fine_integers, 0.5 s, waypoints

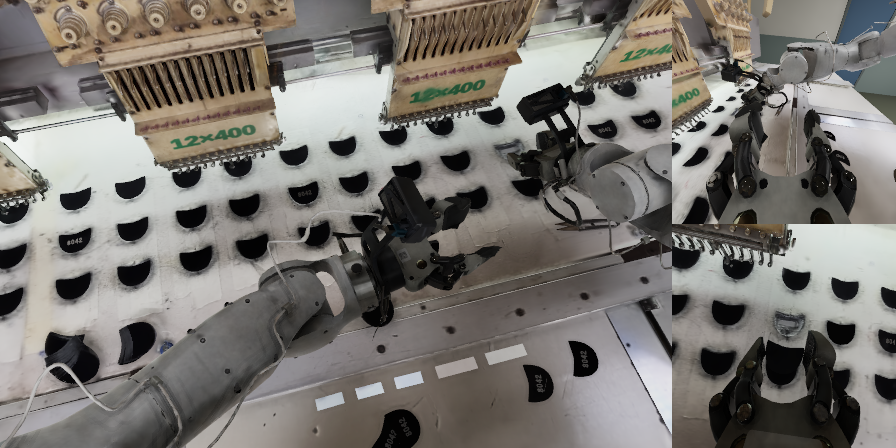R 576 -273 43, 74 6 -67, 16 -98 9, 54. L 392 -65 186, 14 -98 11, -99 -13 7, 54. Camera 184 171 697, 45 -11 -89, -24 -97 0
57568,-27298,4255,28383,2876,12727,5370,39241,-6453,18602,12483,-10052,13125,5391

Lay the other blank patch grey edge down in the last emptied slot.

60103,-27544,3215,27951,3091,12478,5022,39248,-6442,18599,12502,-10043,13125,5498
